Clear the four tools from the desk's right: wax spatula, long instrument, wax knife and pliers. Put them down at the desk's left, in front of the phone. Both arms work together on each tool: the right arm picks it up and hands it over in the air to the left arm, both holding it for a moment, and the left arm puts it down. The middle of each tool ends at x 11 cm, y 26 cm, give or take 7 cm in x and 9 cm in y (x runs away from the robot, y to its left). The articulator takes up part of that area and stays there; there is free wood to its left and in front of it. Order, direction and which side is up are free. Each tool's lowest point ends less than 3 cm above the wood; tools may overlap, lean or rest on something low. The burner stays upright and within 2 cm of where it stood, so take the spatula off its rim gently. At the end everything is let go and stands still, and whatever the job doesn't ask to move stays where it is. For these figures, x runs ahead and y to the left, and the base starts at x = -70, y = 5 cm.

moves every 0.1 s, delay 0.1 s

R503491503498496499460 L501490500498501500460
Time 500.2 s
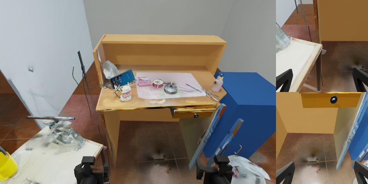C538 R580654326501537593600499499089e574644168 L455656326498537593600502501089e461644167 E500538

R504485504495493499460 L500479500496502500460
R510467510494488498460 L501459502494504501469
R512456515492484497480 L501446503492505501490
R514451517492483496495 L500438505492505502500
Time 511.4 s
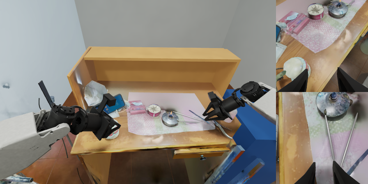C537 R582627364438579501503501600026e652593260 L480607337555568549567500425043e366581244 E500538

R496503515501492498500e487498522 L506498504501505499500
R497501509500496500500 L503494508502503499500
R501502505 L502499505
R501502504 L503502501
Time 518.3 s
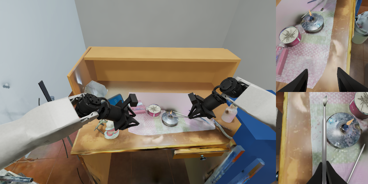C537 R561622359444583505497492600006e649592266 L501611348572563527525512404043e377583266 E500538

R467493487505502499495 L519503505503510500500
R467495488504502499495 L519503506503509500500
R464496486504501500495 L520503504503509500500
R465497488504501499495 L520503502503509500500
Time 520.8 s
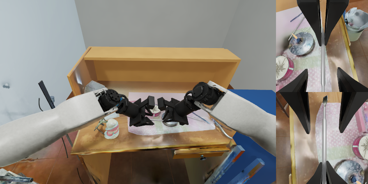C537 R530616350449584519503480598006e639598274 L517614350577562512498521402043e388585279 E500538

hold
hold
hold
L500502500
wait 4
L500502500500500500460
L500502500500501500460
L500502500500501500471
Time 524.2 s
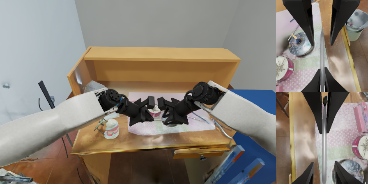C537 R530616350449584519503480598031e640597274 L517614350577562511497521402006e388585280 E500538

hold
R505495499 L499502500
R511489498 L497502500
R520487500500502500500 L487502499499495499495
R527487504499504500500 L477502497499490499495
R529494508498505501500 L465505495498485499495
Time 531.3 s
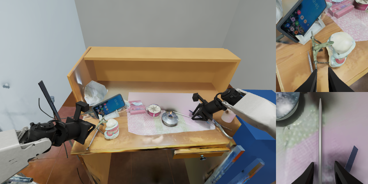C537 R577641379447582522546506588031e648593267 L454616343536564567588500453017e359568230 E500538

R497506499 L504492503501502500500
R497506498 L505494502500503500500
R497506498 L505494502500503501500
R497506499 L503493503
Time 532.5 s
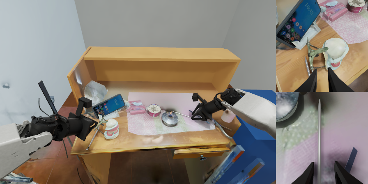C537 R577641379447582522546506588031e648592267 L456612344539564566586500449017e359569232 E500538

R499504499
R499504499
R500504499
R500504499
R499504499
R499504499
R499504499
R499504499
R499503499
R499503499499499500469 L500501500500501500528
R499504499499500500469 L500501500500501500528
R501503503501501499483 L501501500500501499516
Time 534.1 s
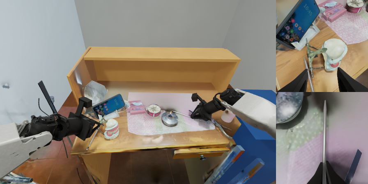C537 R576641378445581521545508589005e648592268 L457612344540564566586500449044e359569232 E500538

R503499501 L508502501500504501500
R503495501 L517502502501509501500
R501483499501499500496 L528501505502514501500
R499472497502497500496 L536500506503517501500
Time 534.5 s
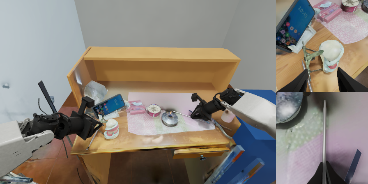C537 R575641378447582521546507589005e649591267 L462611345546564562579503439044e361572235 E500538

R492464490502494500496 L537501506503516501500
R488459486503492500496 L535500505503515500500
R490466488503494501496 L525500504502511500500
R488471485503494501496 L523500505502511501500
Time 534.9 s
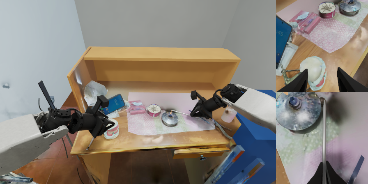C537 R571632374446582520539503592005e650589267 L473611347556562554566506425044e364579242 E500538

R485473480503493500496 L527500505503513501500
R487477482502494500496 L524499505502511500500
R483478482502494501496 L527499504502512500500
R480478481502494500496 L528499505503514501500
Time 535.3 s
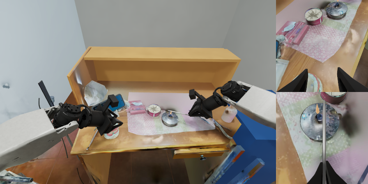C537 R565625367445581519530499595005e653586265 L483612347564562544550509414044e369583250 E500538

R483481483502494500496 L523499506503510501500
R478483484502493501496 L527497505503511500500
R474486483503493500496 L529499504503514500500
R478488485502494500496e500494504 L524499506502511500500
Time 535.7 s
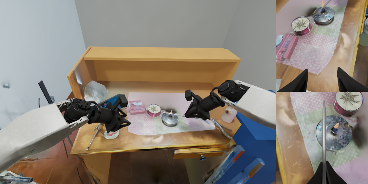C537 R558621361445582518524495597005e653585266 L492612349569562536537513408044e373585257 E500538

R473488483502493501496e498496507 L526497505503511500500
R471487485503493500496 L529499503503514501500
R477488490503494500496 L524500504502511501500
R473487488502493501496 L526499503503511500500
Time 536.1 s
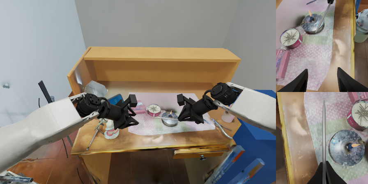C537 R547620355445582516515491598005e651585268 L501612350574563526520516403044e378587266 E500538

R474489488502493500496 L526501502503512500500
R476489488502494500496 L523502503502511501500
R483489492501496501496 L516500502501506500500
R488488495501497501496 L514500501501504500500
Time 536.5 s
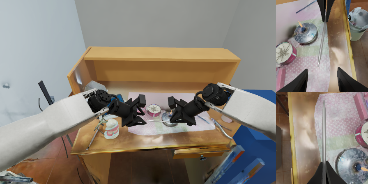C537 R536618350443581514507488599005e648586271 L511612350576563516505519402044e385588273 E500538

R490487498 L512503500501504500500
R491487499500498500496 L511504500501503500500
R490487498e498491509 L512502499501503500500
R491488498e499490508 L510502499500503500500
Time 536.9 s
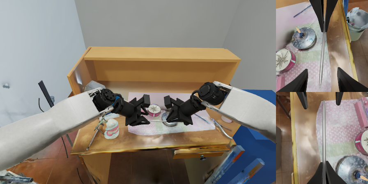C537 R534617351444581514506487599005e647586273 L513613351577563514502520402044e387588276 E500538

R494487499501499501496 L509502500
R495486500 L508502500501502500500
R494488498500498500496 L508502499
R494489498 L507502499500502500500
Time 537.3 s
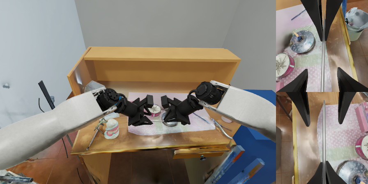C537 R531616350444581514505486599005e646584275 L516613351577563512499520402044e389589278 E500538

R496490498 L505502499
R500492499 L503501500e503506500
R502494499 L502502500
R502494499 L502503499
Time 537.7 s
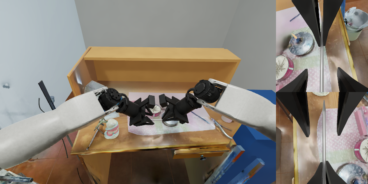C537 R529614350443581514504486599005e645584277 L517613350577563511497521402044e390589279 E500538

R502494499 L501503499
R502494499 L501503499
R501496499
R501497499
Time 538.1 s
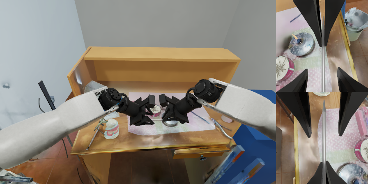C537 R529614350444581513503486599005e645584277 L518613351577563511497521402044e390590279 E500538

hold
hold
hold
hold
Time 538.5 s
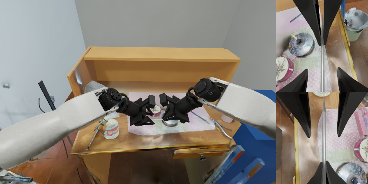C537 R529613350444581513503486599005e645584277 L518613350577563511497520402044e390590279 E500538

hold
L500503500500501500460
L500504501500500500460
L500503501501500500471
R500502500 L500502500500500500492
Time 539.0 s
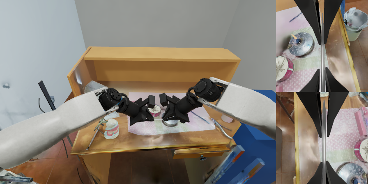C537 R529613350444581513503486599005e645584277 L518614350577563511497520402007e390590279 E500538

R500502500
R500502500
R500502500
hold
R500502500 L500502500
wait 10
R500502500500500500528
R500502500500500500528
R500502500500500500521
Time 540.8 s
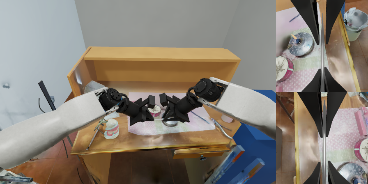C537 R529613350444582513503486599020e645583277 L518614350577563511497520402005e390590279 E500538

hold
hold
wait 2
R506495499 L498501500
R513488497 L497501500
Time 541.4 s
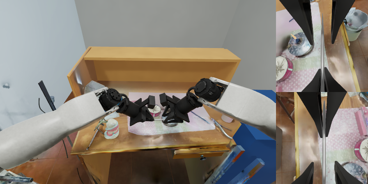C537 R530613349444582513503487599031e646583276 L518614350577563511497520402005e390590278 E500538

R523485498501503501500 L487502499500496499496
R531486500501507501500 L479502497499492499496
R535496500500513501500 L466505494498487499496
R535505499499517501500 L459505495497484499496
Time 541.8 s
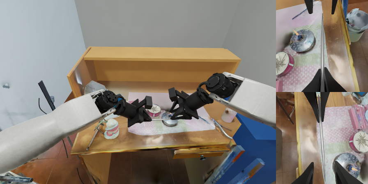C537 R538605349443580518510485598031e651580271 L513614350577562516505520402005e387590275 E500538

R523510496498511501500 L470505495497489500496
R522512495498511501500e515497479 L470507494497489500496
R525509499499515502500e516496476 L468502496499485498496
R522506498499511501500 L475503492498490499496
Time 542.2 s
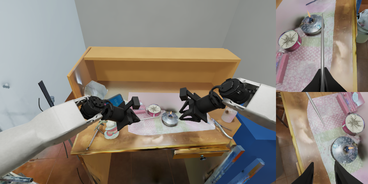C537 R547607349445578528529487595031e657580262 L501614350574561529524517404005e379589264 E500538

R526508500499512501500 L467509493497489501496
R527509501499515502500 L465504496498486499496e483497470
R521512496498511501500 L475503493498490499496e487499475
R524513496498512500500e512491481 L469509493497488500496
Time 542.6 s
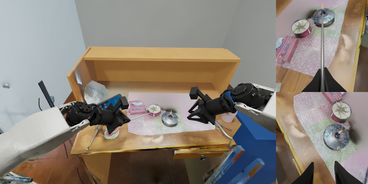C537 R557608350448577537546488588031e662579254 L490613349569560540540515409005e372587254 E500538

R527509499499515501500e513489479 L466507493497485499496
R521503498500510501500 L474505492497490499496
R525503502501512501500 L470505494497489500496
R527508500500515502500 L466502496498486499496
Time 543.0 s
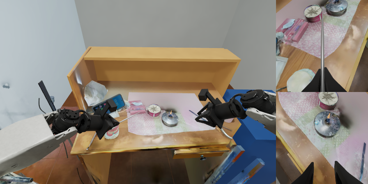C537 R566609350454576546561489578031e666576247 L479615347562561550555511417005e367583245 E500538

R519512496498511502500 L475503494499490499496
R522511496498511501500e508489485 L470506493498489500496
R526507500500515502500e509486484 L466503495498486499496
R521501501501511501500 L476502493498490499496
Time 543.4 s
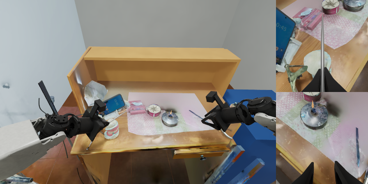C537 R574613350461576552575493566031e668574241 L468615346554561559569508428005e362578237 E500538

R524500502501512501500 L470504494498489500496
R526506501500515502500 L466502495498486499496
R519509498499510502500 L475502494498490499496
R523509498499511501500 L471507495498489501496
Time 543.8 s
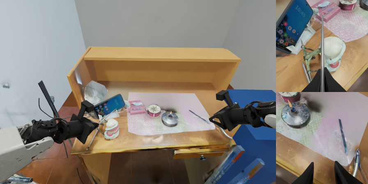C537 R584613351470574560586495551031e671570236 L456616344544562565581505441005e359570230 E500538

R527508500499516502500 L468510496498485499496
R520507499499511501500 L479510494498490499496
R520509499500511501500 L482519496498490500496
R525511501500515502500 L486529498498486499496
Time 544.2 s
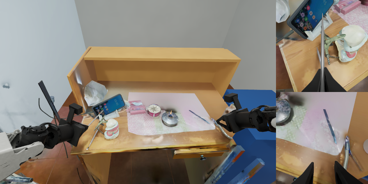C537 R593615351480574564594497533031e672567232 L444618344531562572590504458005e357565226 E500538

R518512498499511502500 L494526496498490498496
R517514498500508501500 L502528496498492498496
R517515500500509501500 L501527499499491498496
R518518498499509501500 L502526501499491498496
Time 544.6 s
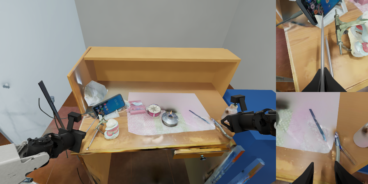C537 R599618351486573567598500521031e673566230 L442628343522564574595502470005e358568226 E500538

R510512499499505501500 L503517499499495498496
R508510499 L503515499
R507510500 L501514500
R508511500 L499514501
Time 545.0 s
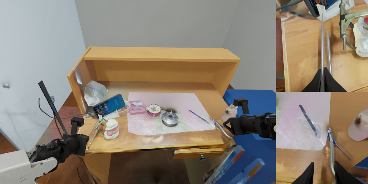C537 R603622351489574567599501514031e673566228 L443635342518564575597500477005e359574227 E500538

R507511499 L501512500
R506509499 L503511499e502512498
R505508499 L502510500e502511498
R505508500 L502513498
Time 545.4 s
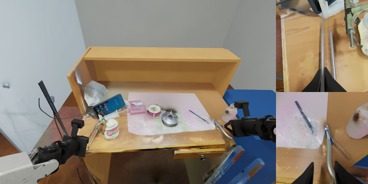C537 R605625351489574566599501514031e673566228 L443638343517564575597501477005e360576227 E500538

R505508500 L501513498
R505507500 L501508500
R503505500 L501505500
R502503500 L501503500
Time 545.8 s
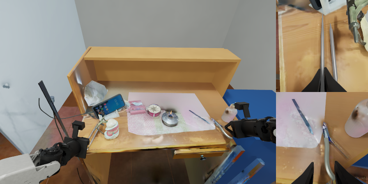C537 R606627351490574566599501514031e673566227 L443641343518564575597500477005e360578227 E500538

R501503499 L501503500
R501503499 L501503500
R500502499 L501503500
R500502500 L501503500
L501502500
L500502499
L500502499
L500502500
L500502500
L500502500
hold
L500502499
R500507504 L500502500499500500514
R500513508 L500502500499500500512
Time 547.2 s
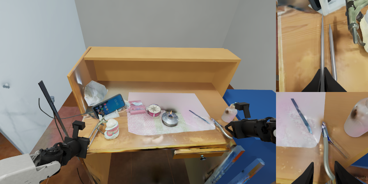C537 R607627351490574567599501514031e673567228 L443641343518563575597500476006e360578227 E500538

R500520512 L499489500500500500510
R498524513 L497477501
R498522511 L498467500500501502500
R498519509 L499457503502503501500
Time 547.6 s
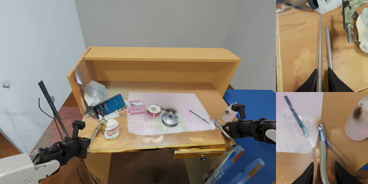C537 R608634355490574567599501514031e672570230 L444638342520565573597498476016e360576227 E500538

R498512505 L498466503502502501500
R498510504 L501470502501507501500
R499509502 L507471501501511501500
R500509502 L507471501501511501500
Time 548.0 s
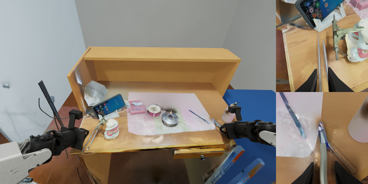C537 R607638357490574567599501514031e670574232 L445625343525565572595498468016e358570227 E500538

R499507501 L506475504502509501500
R498505501 L507481504502507501500
R499504501 L506486503501505501500
R499504501 L506489502501504501500
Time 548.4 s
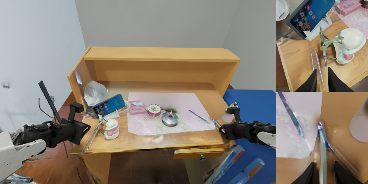C537 R607640358490574566599501514031e670575233 L448617343534564569590499457016e358566227 E500538

R499504501 L506490502501504501500
R499503501 L505492502501503500500
R499503501 L505492502501503500500
R500503501 L504493502501503500500
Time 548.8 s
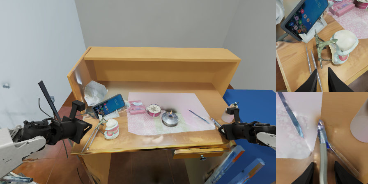C537 R607641358490574566599501514031e670575233 L451615343537565567588499452016e358567228 E500538

R500503500 L505492503501503500500
R499503500 L504493503
R499503500 L502495502
R499503500 L501497501
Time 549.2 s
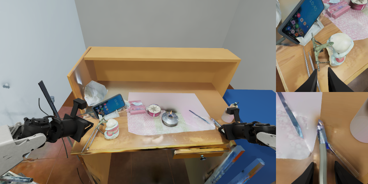C537 R607641358490574567599501514031e670575233 L452613344539564566586499449016e358567228 E500538

R499503500 L500498501
R499503500 L500498501
R499503500 L500498501
R500503500 L500498501
R500503500
R500503500
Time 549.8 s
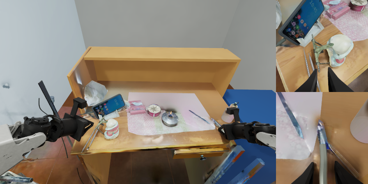C537 R607641358490574567599501514031e670575233 L452612344539564566586499449016e358567228 E500538

R500502500
R500502500
R500503499
R500502500
R500502500
R500502500500500499469 L500502500500501500528
R500502500500500499469 L500502500500501500528
R503502500500501499483 L500502500500500500516
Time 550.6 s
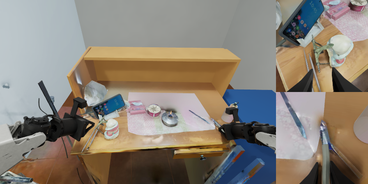C537 R606641358489574567599502515015e670576233 L452612344540564566586499449035e358567228 E500538

R504502499500500499489
R503502499500500499489
R502502499500500500489
R502502499
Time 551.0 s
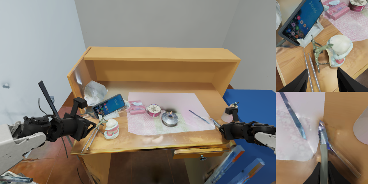C537 R606641359489573567599501515012e670576233 L452612344540564566586499449043e358567229 E500538

R502498499 L507501501500503501500
R501494499 L514501501501506501500
R498483500500498499490 L524501503502510500500
R492472501501495500490 L528502504502512500500
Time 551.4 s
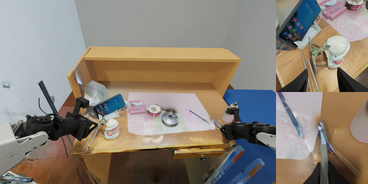C537 R608641358490574566599500514012e670575233 L455612344542564564583502444043e359570230 E500538

R481466501503489500490 L528501506502512501500
R473462503505484500490 L528501505502511501500
R479471503504488500490 L520500504502507500500
R476475503504488500490 L520500504502508500500
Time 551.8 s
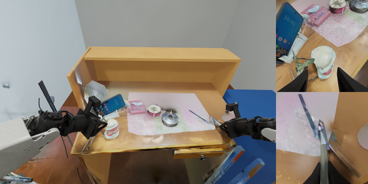C537 R602632356482574565596499528012e671572232 L466612346551563559573505432043e362577236 E500538

R469475501504485499490 L522502503502510500500
R472478501504488500490 L517500505501507500500
R469479502504487500490 L521500503501507500500
R464480500504484500490 L523500504502510501500
